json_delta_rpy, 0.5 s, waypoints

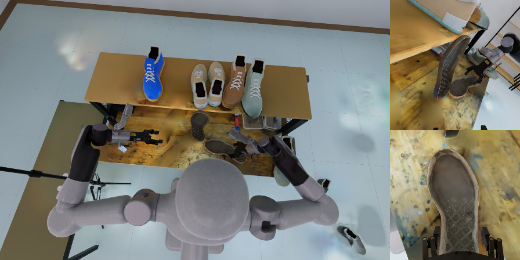R 319 -165 47, 12 46 -88, 90 -42 -10, 68. L 309 239 206, 20 -87 -45, -73 -44 53, 69. Camera 50 46 1067, 34 2 -94, 9 -100 2

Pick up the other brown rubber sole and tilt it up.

{"right": {"position": {"x": -0.1, "y": 0.3, "z": -14.2}, "rotation": {"roll": 0.0, "pitch": 0.1, "yaw": -0.1}, "grip": 1.00}, "left": {"position": {"x": 0.0, "y": 0.0, "z": -0.1}}}
